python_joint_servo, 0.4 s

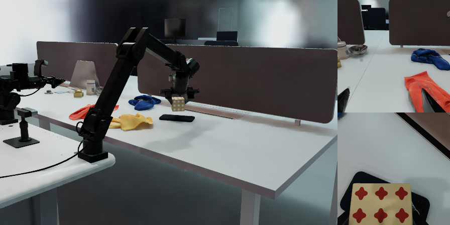R joints 0 122 101 -36 -27 -39, 530 -217 75, 43 46 -78, 72 -69 -1, 54. L joints 1 1 0 4 1 0, 246 294 162, 100 -1 -1, -1 -100 1, 88. Camera -553 -1076 373, 74 63 -24, 64 -76 0
right.servo_j([0.003, 2.133, 1.761, -0.635, -0.473, -0.681])
right.gripper.move(0.054)
left.servo_j([0.011, 0.020, 0.002, 0.068, 0.021, 0.004])
left.gripper.move(0.088)

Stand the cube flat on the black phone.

right.servo_j([0.005, 2.157, 1.712, -0.571, -0.473, -0.687])
right.gripper.move(0.013)
